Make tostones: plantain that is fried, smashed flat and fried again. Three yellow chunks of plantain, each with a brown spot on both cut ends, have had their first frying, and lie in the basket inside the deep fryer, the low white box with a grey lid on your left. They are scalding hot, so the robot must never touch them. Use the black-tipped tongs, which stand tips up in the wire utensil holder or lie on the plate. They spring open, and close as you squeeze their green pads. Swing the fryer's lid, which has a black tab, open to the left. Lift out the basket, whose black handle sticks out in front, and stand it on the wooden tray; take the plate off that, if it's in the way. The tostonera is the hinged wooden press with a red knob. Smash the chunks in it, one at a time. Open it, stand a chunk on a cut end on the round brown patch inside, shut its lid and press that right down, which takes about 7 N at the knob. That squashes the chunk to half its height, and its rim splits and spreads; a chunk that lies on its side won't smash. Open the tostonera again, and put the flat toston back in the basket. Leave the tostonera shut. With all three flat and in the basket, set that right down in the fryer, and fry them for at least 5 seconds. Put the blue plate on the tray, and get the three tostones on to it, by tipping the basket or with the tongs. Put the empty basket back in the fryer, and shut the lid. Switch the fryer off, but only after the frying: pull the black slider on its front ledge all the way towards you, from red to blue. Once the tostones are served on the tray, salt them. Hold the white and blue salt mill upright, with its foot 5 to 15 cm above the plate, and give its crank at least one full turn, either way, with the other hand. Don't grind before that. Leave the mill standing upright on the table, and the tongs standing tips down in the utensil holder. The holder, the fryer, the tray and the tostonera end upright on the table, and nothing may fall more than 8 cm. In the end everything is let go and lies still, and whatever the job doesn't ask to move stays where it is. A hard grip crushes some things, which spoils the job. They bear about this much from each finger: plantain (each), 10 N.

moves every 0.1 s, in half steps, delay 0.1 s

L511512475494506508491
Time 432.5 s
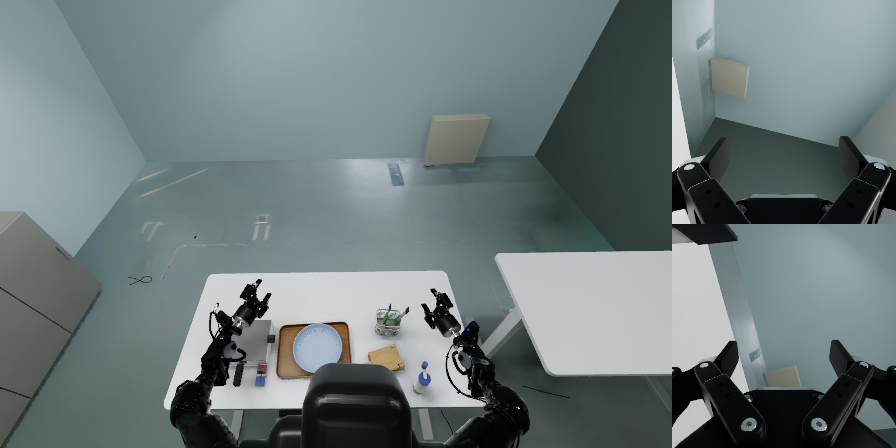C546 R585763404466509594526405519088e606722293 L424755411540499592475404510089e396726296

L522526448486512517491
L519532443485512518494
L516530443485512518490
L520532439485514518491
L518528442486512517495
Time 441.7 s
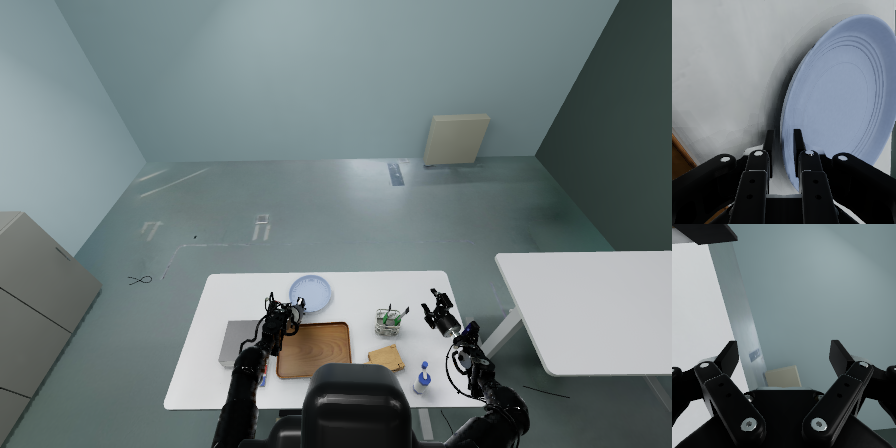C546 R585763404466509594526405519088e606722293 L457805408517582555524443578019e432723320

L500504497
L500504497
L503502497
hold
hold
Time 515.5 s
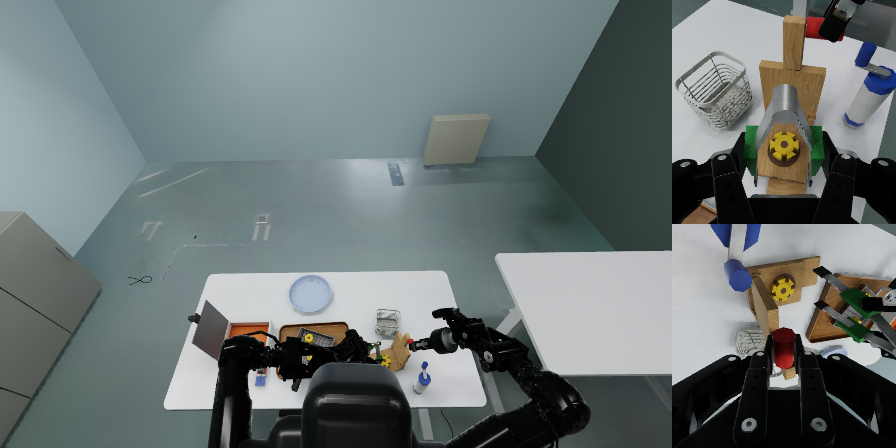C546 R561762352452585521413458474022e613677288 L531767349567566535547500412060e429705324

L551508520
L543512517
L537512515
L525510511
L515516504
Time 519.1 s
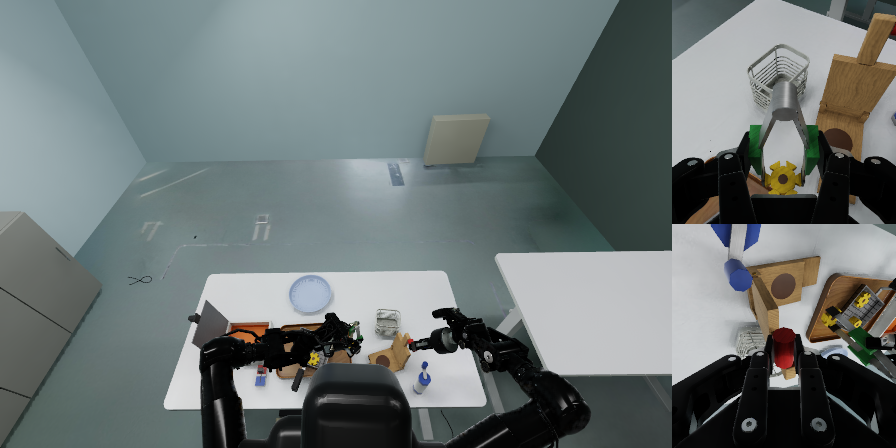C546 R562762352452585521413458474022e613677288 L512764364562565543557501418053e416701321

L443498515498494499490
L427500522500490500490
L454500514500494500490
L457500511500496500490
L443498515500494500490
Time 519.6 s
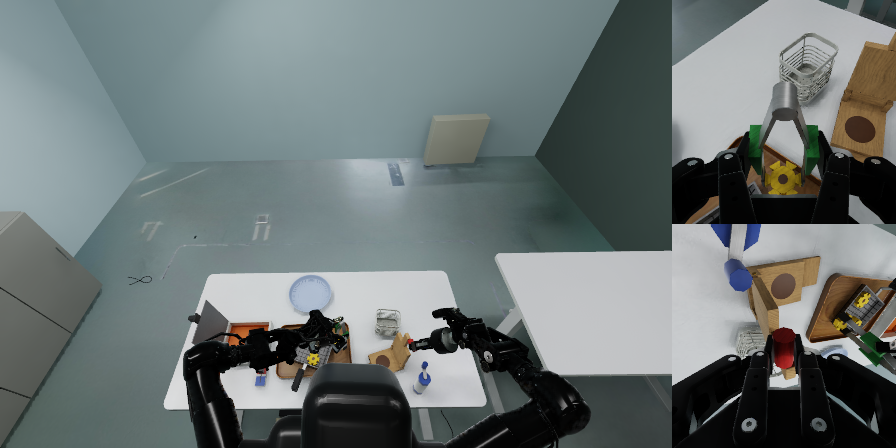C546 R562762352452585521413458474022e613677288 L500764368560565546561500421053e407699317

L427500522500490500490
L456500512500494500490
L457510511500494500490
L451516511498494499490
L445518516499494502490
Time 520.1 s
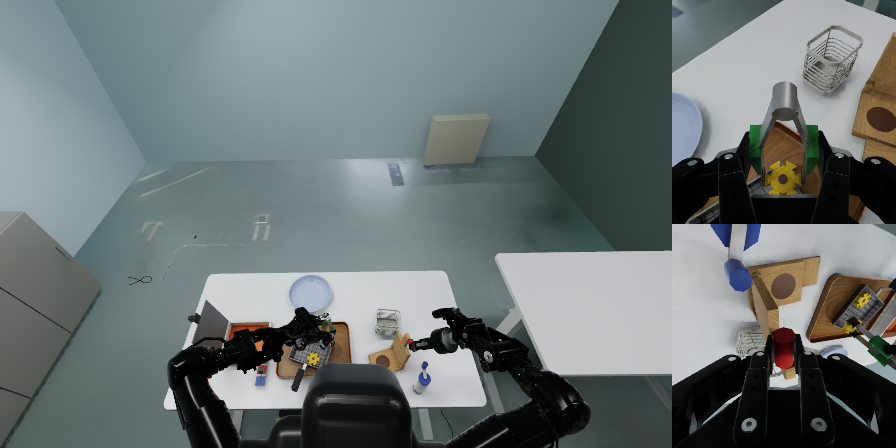C546 R562762352452585521413458474022e613677288 L487765372557565549565500424053e400698312

L470524511
L492530504
L501534496
L505526497
L504522498
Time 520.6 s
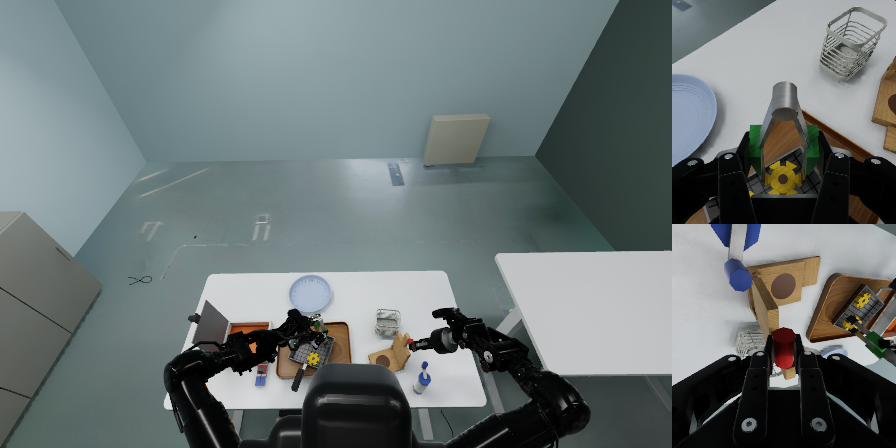C546 R562762352452585521413458474022e613677288 L480772374556566551567501426053e399700311

L505516497
L504516495
L504516498
L504516498
L505512497
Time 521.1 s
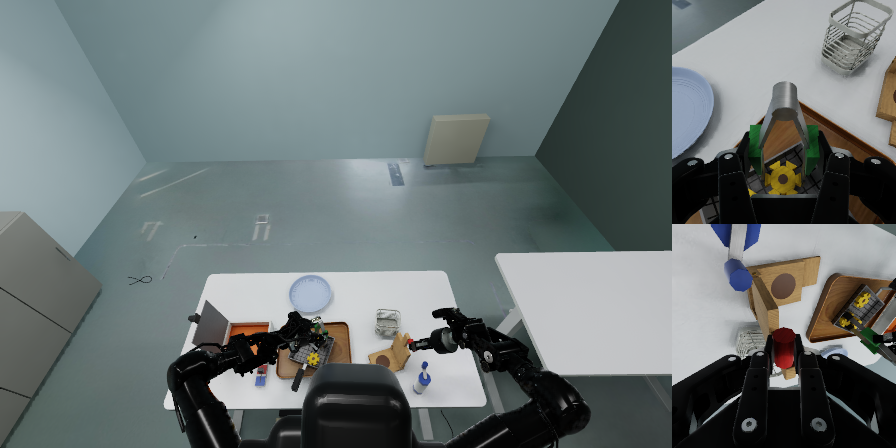C546 R562762352452585521413458474022e613677288 L480776374556566551567501426053e400702311

L505506497
L504502498
L504500498
L504500498
L504500498
L504500498
hold
L503500500500500500509
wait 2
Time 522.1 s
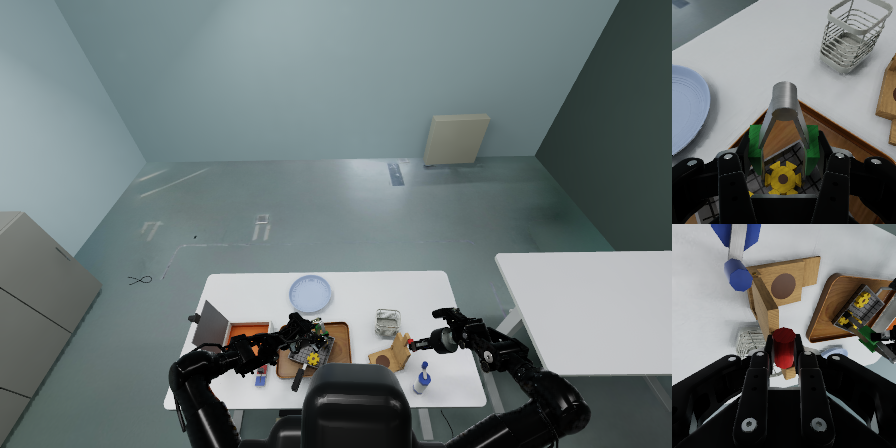C546 R562762352452585521413458474022e613677288 L481777374556566550566501425054e400703312

L500500500500498500509
hold
hold
L501498498500500497509
hold
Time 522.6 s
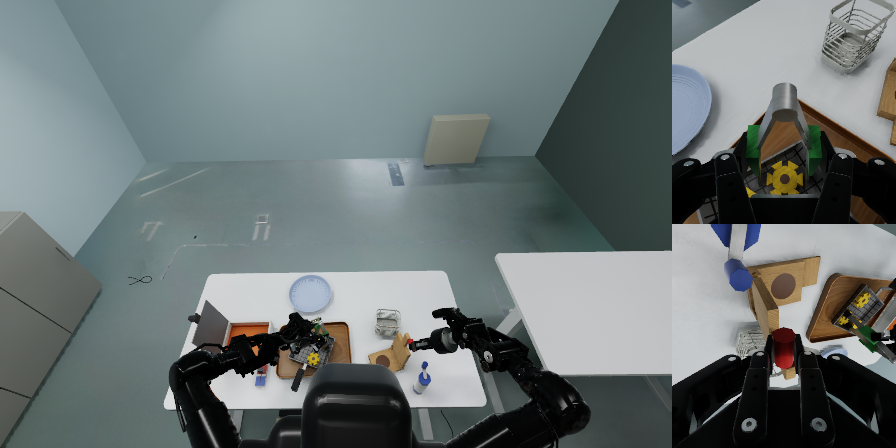C546 R562762352452585521413458474022e613677288 L481777374556566551567500426057e400703312

hold
L499500502500500500509
hold
hold
hold
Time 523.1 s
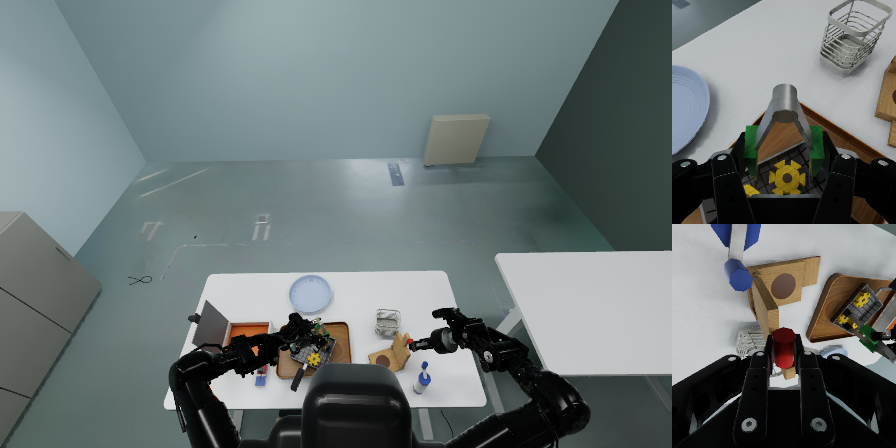C546 R562762352452585521413458474022e613677288 L481777373556565551567500426060e400703311

hold
L499476502500500500490
L500452500
L489442501503500500493
L475450502
L449468499
L440482497
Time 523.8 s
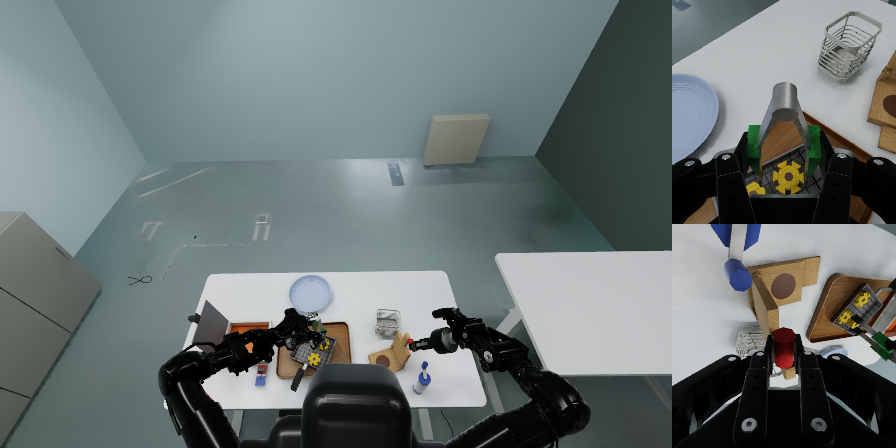C546 R562762352452585521413458474022e613677288 L478768373557565550566499425056e396697308

L437492497500498503506
L463498498
L470498498
L473496495
L469496497
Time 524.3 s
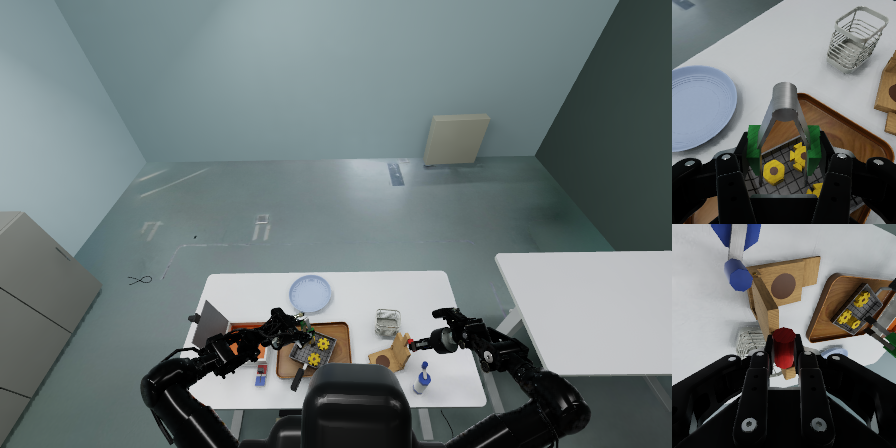C546 R562762352452585521413458474022e613677288 L467766372556566550567500425056e391694302

L476498498
L480500499
L481500497
L481500497
L483500499
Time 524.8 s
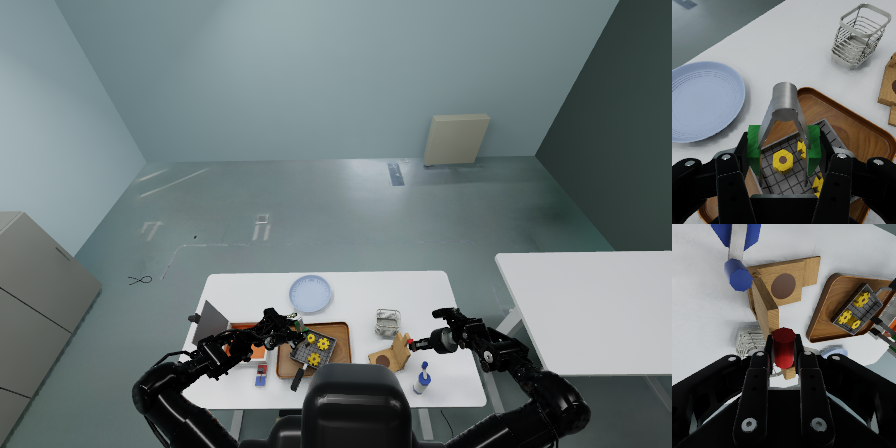C546 R562762352452585521413458474022e613677288 L462765371556566550567500426056e388692299

L484500497
L487502500
L493502499
hold
hold
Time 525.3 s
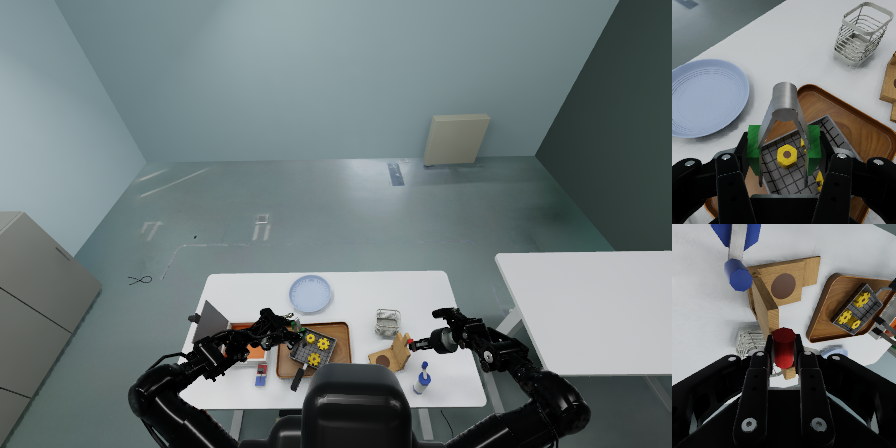C546 R562762352452585521413458474022e613677288 L460765371556566551567500426056e388692299

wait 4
L524512515500512500500
L542520527500522500500
L542518525501520498500
L534520518501514498500
L525524513500512500500
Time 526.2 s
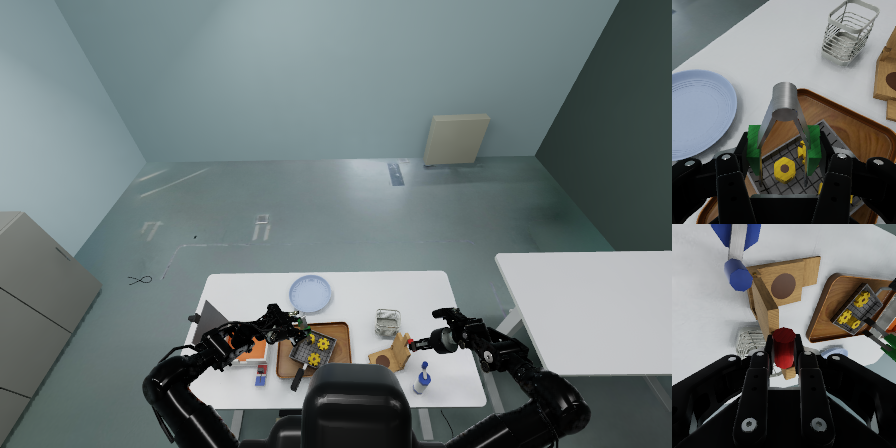C546 R562762352452585521413458474022e613677288 L465768375562565544558501418056e392695304

L521526510499510502500
L515516507
L512514502
L506516499
L502518501
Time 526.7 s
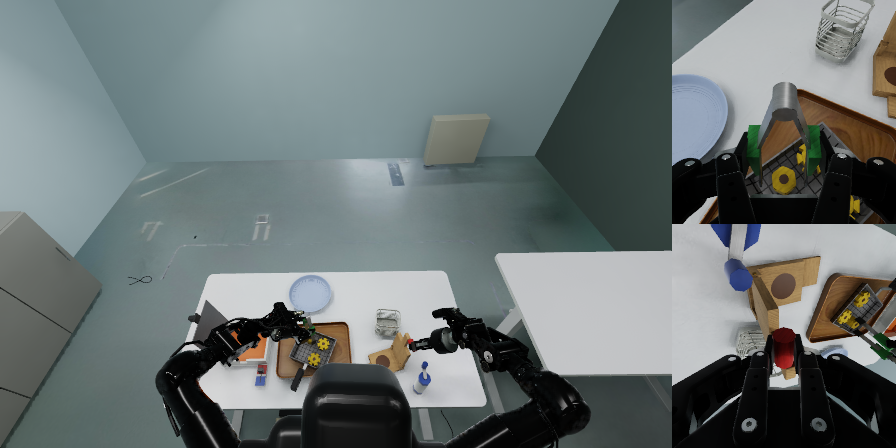C546 R562762352452585521413458474022e613677288 L469773377564566541553501415056e396698308

L502516501
L504516501
L504516501
L503512500
L503506500498502499490
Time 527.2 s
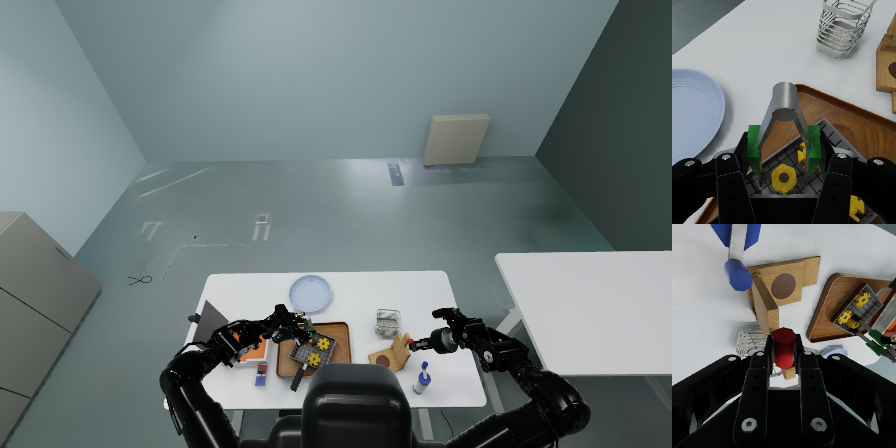C546 R562762352452585521413458474022e613677288 L469776377564566540553501415056e397700309

hold
L502500501500500500483
L503500500500500500485
L501500498500500500488
L500500500500500500489
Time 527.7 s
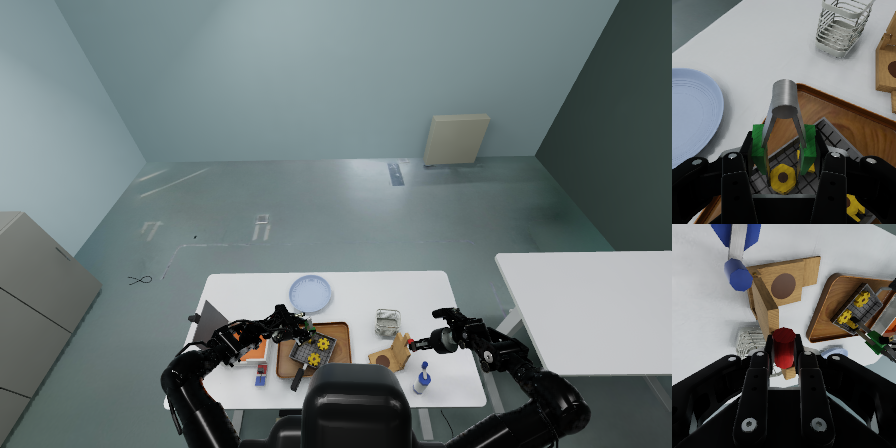C546 R562762352452585521413458474022e613677288 L469777377564566540553500415049e397700309

L500500500500500500489
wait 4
L500454500
L500408500
L528410500
L552446491
L551474483501504498490
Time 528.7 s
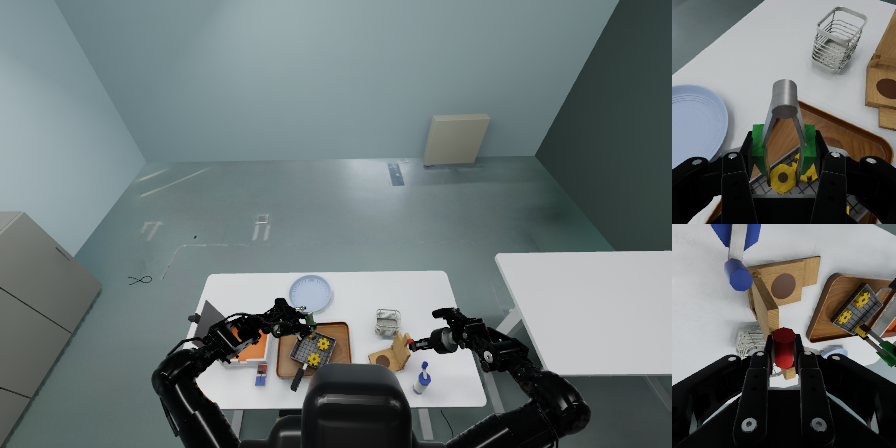C546 R562762352452585521413458474022e613677288 L472765376563566540554500416049e396694308

L558484483
L567494483
L579496475500506500490
L551496483
L553494484
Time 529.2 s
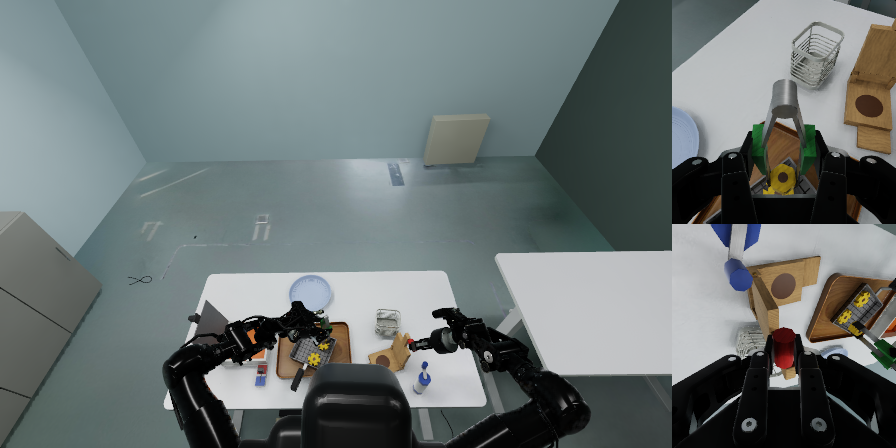C546 R562762352452585521413458474022e613677288 L487763372564566539552500414049e400695312

L564496483
L580494473501506498490
L552496481
L551496483
L561496483
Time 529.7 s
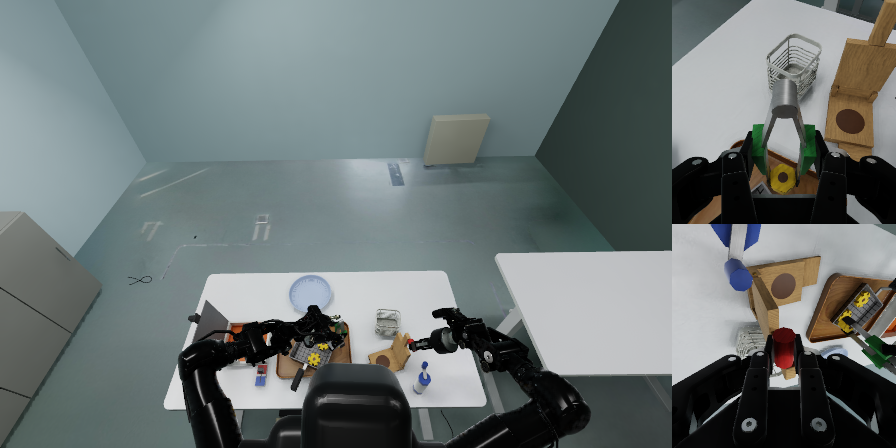C546 R562762352452585521413458474022e613677288 L500763368565566539551500414049e407697317

L579494475498506499490
L552496481
L551496485
L561496483
L579494475501504498490
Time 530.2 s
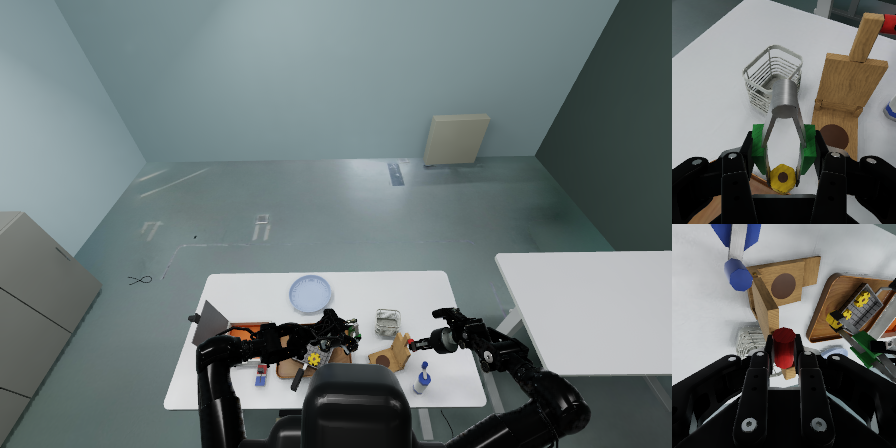C546 R562762352452585521413458474022e613677288 L514763364565566537550500413049e416699321

L551496483
L551498483
L561498483502502501490
L577494473
L553494484
